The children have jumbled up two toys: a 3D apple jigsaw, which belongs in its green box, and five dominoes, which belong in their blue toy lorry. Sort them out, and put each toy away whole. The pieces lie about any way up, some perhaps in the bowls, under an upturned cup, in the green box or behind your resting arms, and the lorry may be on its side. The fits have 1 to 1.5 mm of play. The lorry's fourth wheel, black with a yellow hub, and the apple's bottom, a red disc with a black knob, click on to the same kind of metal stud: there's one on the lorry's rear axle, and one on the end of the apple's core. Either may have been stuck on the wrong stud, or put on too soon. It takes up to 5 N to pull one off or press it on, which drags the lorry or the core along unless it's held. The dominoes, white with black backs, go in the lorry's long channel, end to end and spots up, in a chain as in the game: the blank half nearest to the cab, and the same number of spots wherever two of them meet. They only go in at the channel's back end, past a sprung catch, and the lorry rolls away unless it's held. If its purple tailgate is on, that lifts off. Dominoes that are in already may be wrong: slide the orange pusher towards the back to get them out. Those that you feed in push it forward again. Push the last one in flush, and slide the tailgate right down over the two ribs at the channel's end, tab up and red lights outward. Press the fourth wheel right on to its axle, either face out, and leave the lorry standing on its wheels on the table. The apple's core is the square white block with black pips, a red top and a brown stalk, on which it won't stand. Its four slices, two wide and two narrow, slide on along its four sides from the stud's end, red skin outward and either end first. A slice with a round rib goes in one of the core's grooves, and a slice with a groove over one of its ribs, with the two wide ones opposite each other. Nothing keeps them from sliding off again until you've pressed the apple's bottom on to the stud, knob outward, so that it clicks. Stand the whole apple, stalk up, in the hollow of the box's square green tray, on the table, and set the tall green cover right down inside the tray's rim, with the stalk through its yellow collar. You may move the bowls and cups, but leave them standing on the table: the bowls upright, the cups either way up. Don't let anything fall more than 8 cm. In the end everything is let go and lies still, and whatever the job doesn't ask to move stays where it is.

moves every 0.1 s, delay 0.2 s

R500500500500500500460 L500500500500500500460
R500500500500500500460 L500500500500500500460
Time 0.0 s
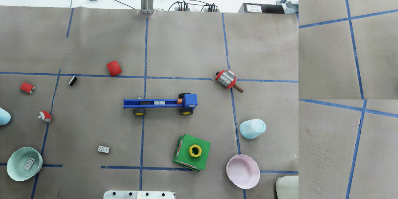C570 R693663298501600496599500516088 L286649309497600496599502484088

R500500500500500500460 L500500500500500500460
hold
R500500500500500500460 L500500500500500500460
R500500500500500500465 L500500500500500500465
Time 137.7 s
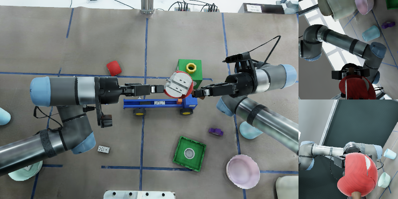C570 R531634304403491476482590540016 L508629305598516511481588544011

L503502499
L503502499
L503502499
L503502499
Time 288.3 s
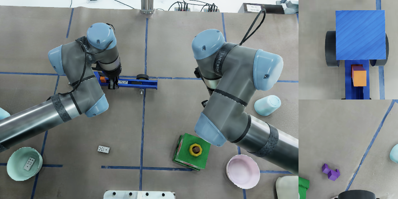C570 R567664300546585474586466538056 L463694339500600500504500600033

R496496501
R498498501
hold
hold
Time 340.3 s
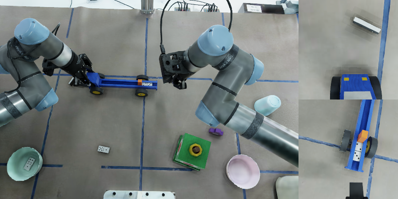C570 R520678337477596513481482596022 L440688339534594498502502600047

R500488500509493477490
R500491500507495484490
R499493500504497491490
R498495500502498496490
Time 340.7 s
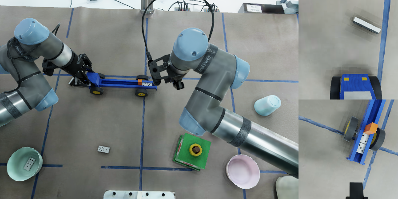C570 R520676337499598521469480593022 L440688339534594498502502600047

R498496500
R498497500
R498497500
R498498500
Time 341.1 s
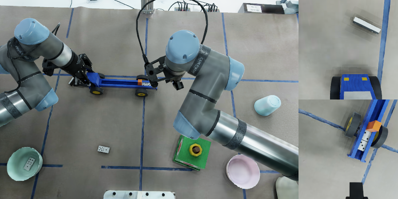C570 R521675337505597523466480592022 L440688339534594498502502600047

hold
hold
hold
hold
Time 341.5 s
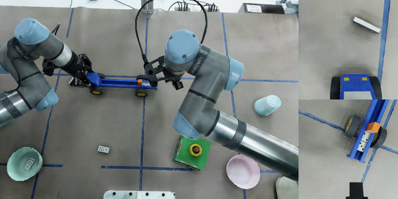C570 R520674337504597523466479592022 L440688339534594498502502600047

hold
R504504500501501498490
R513511502503501493490
R527522503506500486490
R542533504509500477490
R557540505512498468490
R568541504514495461490
R573537503516492455490
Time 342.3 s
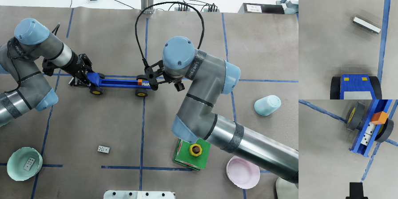C570 R525678338514595527464479591022 L440688339534594498502502600047

R572529501517488452490
R566519500517485451490
R555510499516483453490
R543503498514482457490
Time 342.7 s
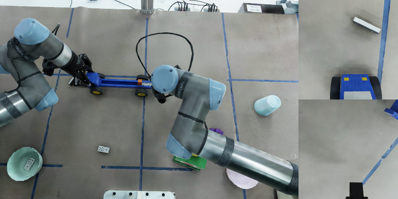C570 R541687338543581540453483586022 L440688339534594498502502600047

R530499498511483463490
R519497498508487472490
R511498499505491481490
R507499499503495489490
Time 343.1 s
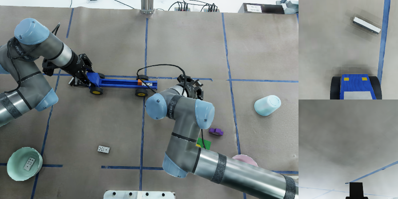C570 R552689338562556555437494577022 L440688339534594498502502600047

R504500500501497494490
R503500500500498497490
R502501500
R502501500
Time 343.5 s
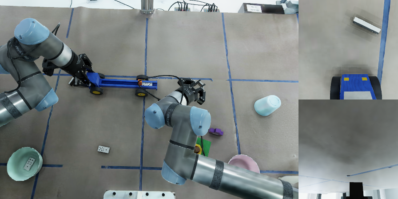C570 R554688338564547560432499573022 L440688339534594498502502600047

hold
hold
hold
R500501500
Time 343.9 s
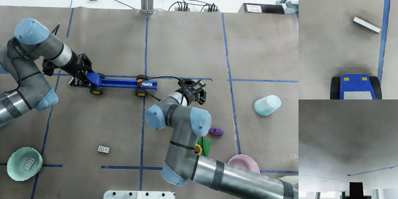C570 R555688338565546561431500573022 L440688339534594498502502600047

R500502500
R500503500
R500503500
R500504500
R500504500
R499504500
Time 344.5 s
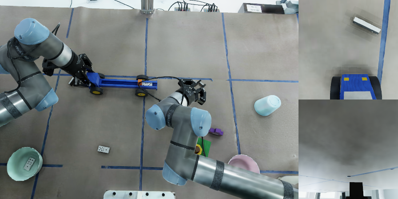C570 R555689338564547561431500573022 L440688339534594498502502600047

R499504499
R499504499
R498503500
R498503500
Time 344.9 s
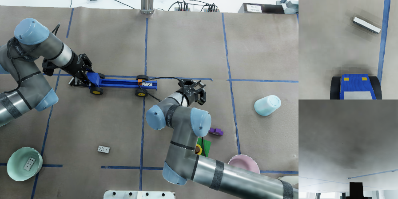C570 R555690338565547560431500573022 L440688339534594498502502600047

R498503500
R498503500
R498504500
R498504500
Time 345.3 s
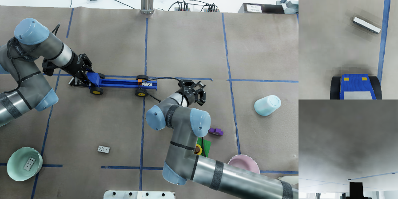C570 R555691338565547560431501573022 L440688339534594498502502600047

R498504500
R498503500
R499503500
R499503500
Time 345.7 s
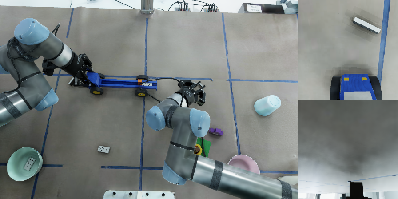C570 R555692338565547560431501573022 L440688339534594498502502600047

R499503500
R499504500
R498504500
R498504500
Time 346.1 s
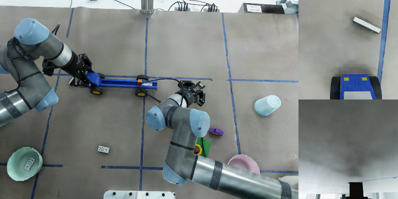C570 R555693338565547560431500573022 L440688339534594498502502600047

R498503500
R498503500
R498502500
R498501500
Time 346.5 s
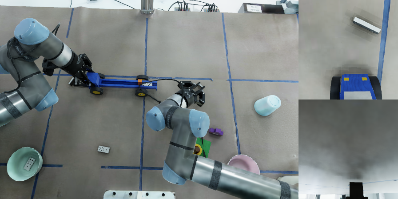C570 R555694338565547560431501573022 L440688339534594498502502600047

hold
hold
hold
hold
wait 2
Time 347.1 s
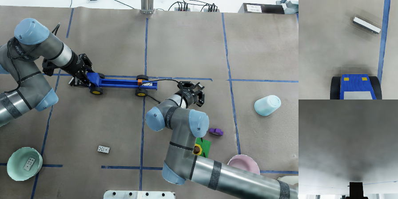C570 R555694338564547560432500573022 L440688339534594498502502600047

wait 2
R501500500500500500514
R501500500500500500513
R501500500500500500513
R501500500500500500513
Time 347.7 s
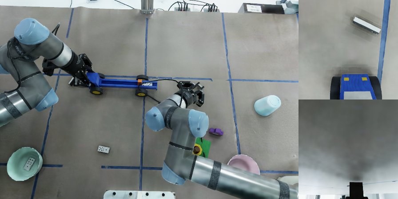C570 R554694338564547560431500573022 L440688339534594498502502600047

R501500500500500500510
hold
hold
hold
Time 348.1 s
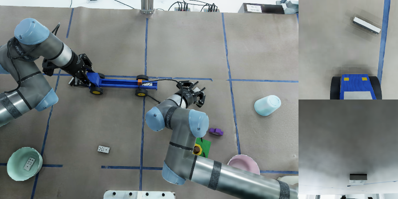C570 R555694338564547560431500573035 L440688339534594498502502600047

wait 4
R497499498
R496497496
R494496495
R492496494
R492495494
R492496494
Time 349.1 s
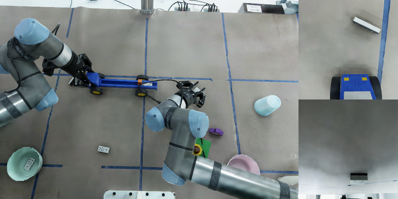C570 R554694337565547560432500573035 L440688339534594498502502600047

R493496494
R494496494
R494496495
R495497495
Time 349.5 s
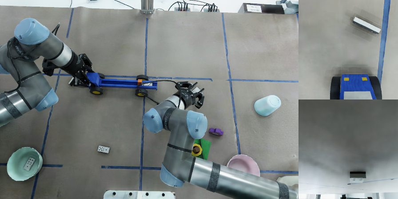C570 R553693336565547560432500573035 L440688339534594498502502600047

R495497496
R495498496
R495498496
R495498497
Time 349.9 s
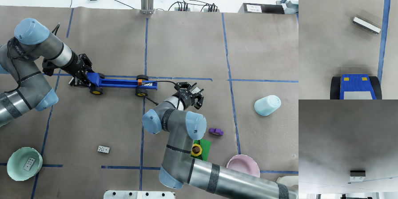C570 R552692335565547560432500573035 L440688339534594498502502600047

R496498497
R496498497
R496497497
R496497497
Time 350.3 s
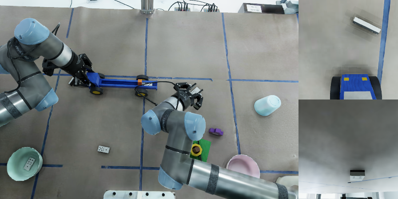C570 R551692334565547560432500573035 L440688339534594498502502600047

R496497497
R496498496
R495498496
R496498497
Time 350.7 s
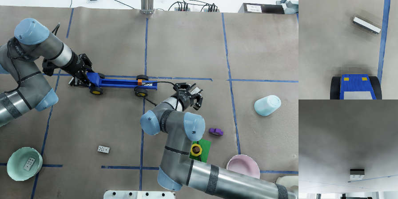C570 R551691334565547560432500573035 L440688339534594498502502600047

R497499498
R498499499
R498500499
R498500499
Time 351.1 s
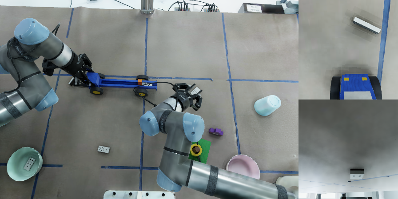C570 R550691333565547560432500573035 L440688339534594498502502600047

hold
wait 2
R499500500500502501500
R495502501499505504500
R489504502498509509500
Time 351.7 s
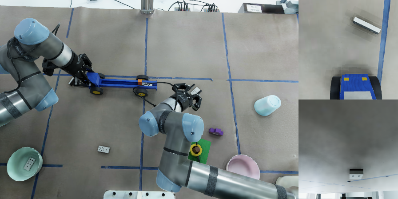C570 R549691333564547561431500573035 L440688339534594498502502600047

R480506504496515516500
R468506505494520522500
R455504506492525528500
R441500506490528533500
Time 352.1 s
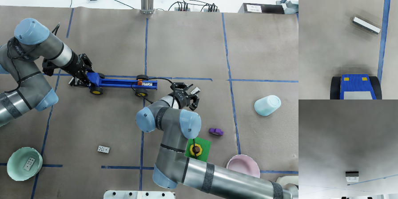C570 R547691333565552555437497577035 L440688340534594498502502600047

R428494507488530536500
R416485507487531538500
R407475507486531539500
R401465507485530538500
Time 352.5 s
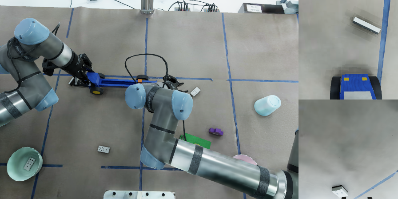C570 R534692334559572537458489590035 L440688340534594498502502600047

R400457507485527536500
R405451507485524533500
R414450506487520529500
R429454505489516524500
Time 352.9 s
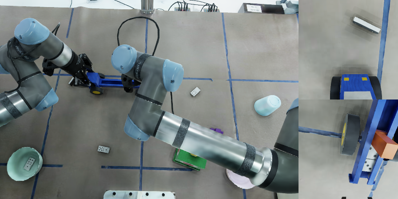C570 R511685336539591515485490598035 L440688340534594498502502600047

R447463504492511518500
R466474503494507511500
R481484503497504507500
R491492503498502503500
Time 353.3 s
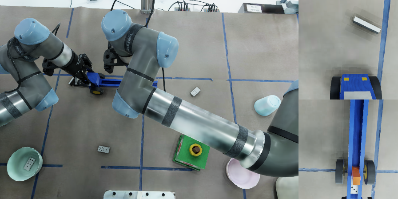C570 R493675337520598502501498600035 L440688339534594498502502600047

R497496503
R499498502
R500499502
R501499502
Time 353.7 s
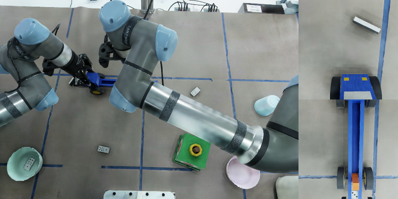C570 R489672337516599499503500600035 L440688339534594498502502600047

hold
hold
hold
hold
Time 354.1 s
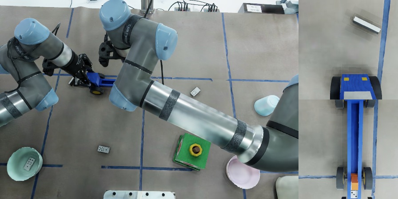C570 R489672338516599499504500600035 L440688339534594498502502600047

hold
R500507499500500500491
R499512499500500500491
R499518499500500500491
R498521498
R498522497
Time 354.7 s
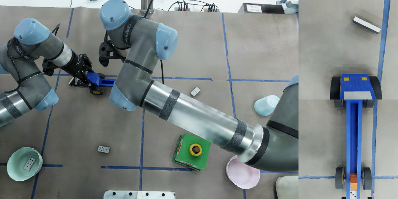C570 R489672338516599499503500600031 L440688339534594498502502600047

R498521497
R499520497500501501500
R499518497
R499517498
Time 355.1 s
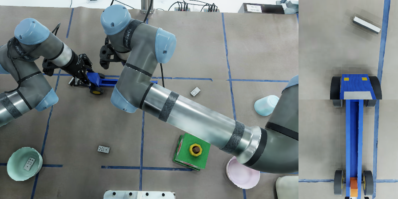C570 R488677338516599499503500600025 L440688339534594498502502600047

R499514498
R500513498
R501512497
R501511497
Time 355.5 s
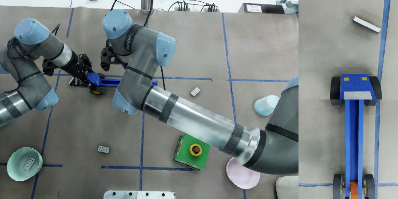C570 R488680338515599500504500600025 L440688339534594498502502600047

R501511497
R501510498
R501510498
R502509498
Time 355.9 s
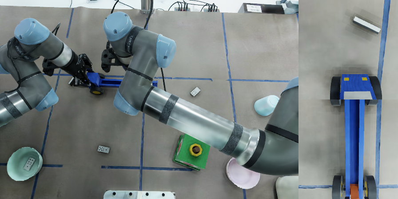C570 R488682338515599500504500600025 L440688339534594498502502600047

R502509498
R502508498
R501508498
R501507497
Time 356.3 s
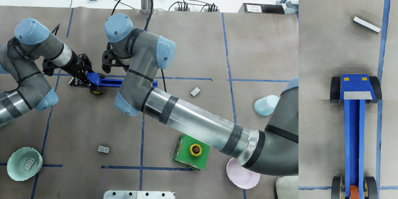C570 R488684338515599500504500600025 L440688339534594498502502600047

R501507497
R501507497
R501507498
R501507498
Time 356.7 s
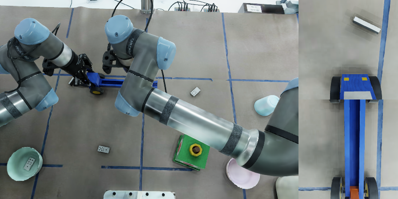C570 R488685338515599500504500600025 L440688339534594498502502600047

R501506498
R501506498
R501506497
R501506497
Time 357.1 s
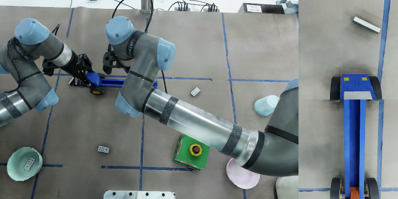C570 R489686338515599500504500600025 L440688339534594498502502600047

R501506497
R501505498
R501504498
R501504498
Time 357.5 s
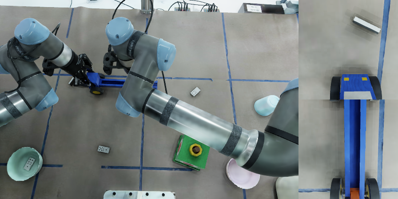C570 R489687338515599500504500600025 L440688339534594498502502600047

R501503498
R501503498
R500502498
R500501499500500499475
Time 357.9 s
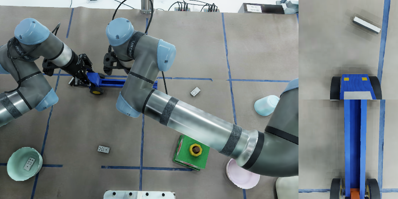C570 R489687338515599499504500600025 L440688339534594498502502600047

R500500499500500500475
R500500500500500500475
hold
R499499500500500500487
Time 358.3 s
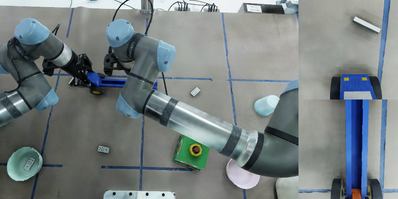C570 R489688338515599499504500600019 L440688339534594498502502600047

R499499500500500500487
R499499500500500500487
hold
hold
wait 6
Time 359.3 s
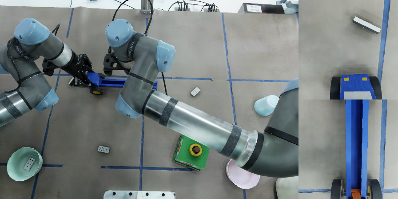C570 R489688338515599499504500600014 L440688339534594498502502600047

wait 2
R505500500
R509500500
R513500500
R516501500
R516501501
R516501501
